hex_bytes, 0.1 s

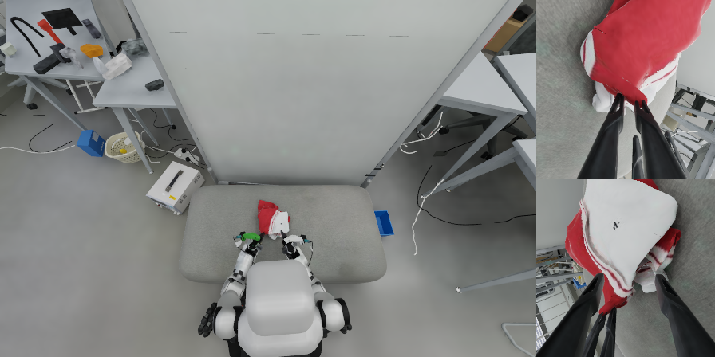R 56 1157 262, -27 64 72, 29 77 -57, 41. L -53 1163 272, 37 64 67, 31 -77 56, 10. Camera 1241, -2 89 46, 100 2 0

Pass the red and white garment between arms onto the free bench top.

7E180F8037DF7D3816000800800800800800800FFF
